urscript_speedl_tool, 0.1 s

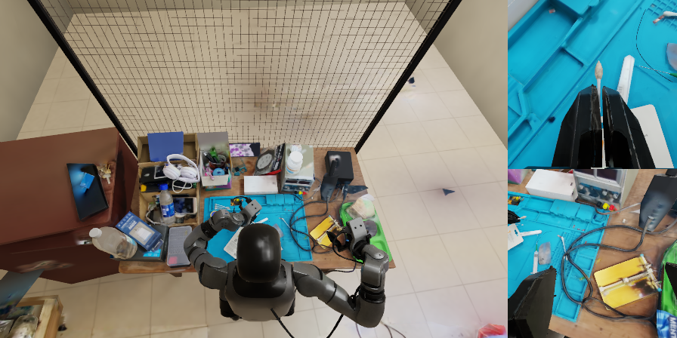R 316 883 278, -33 61 72, 93 6 37, 80. L 28 1073 392, 51 76 42, 64 0 -77, 3. Camera 1118, 2 86 50, 100 -2 0

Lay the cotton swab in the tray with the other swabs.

speedl(in_tool([0.000, 0.000, 0.000, 0.00, 0.00, 0.00]), a=5) # right
rq_move(0) # right
speedl(in_tool([-0.004, 0.000, -0.002, 0.00, 0.00, 0.00]), a=5) # left
rq_move(255) # left
